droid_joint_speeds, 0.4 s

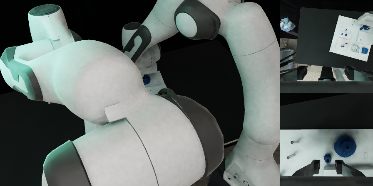R joints 25 35 -8 -118 9 152 71, 561 -91 51, 0 -2 -100, -27 -96 2, 32. L joints 1 -39 -1 -158 0 120 45, 332 249 330, 2 1 -100, 0 -100 -1, 78. Camera -301 328 961, 61 -32 -72, -46 -89 0

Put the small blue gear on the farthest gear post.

[0.00, 0.02, 0.01, 0.00, 0.00, 0.01, 0.00, 0.57, 0.00, 0.00, 0.00, 0.00, 0.00, 0.00, 0.00, 0.00]
